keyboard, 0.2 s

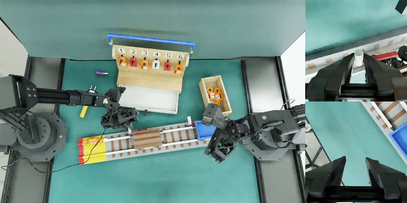R 204 833 123, -43 88 -18, 48 40 78, 32. L -84 991 228, 41 87 -28, 91 -39 14, 13. Camera 1035, 1 94 33, 100 -1 0

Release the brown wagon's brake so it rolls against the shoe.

L> x13
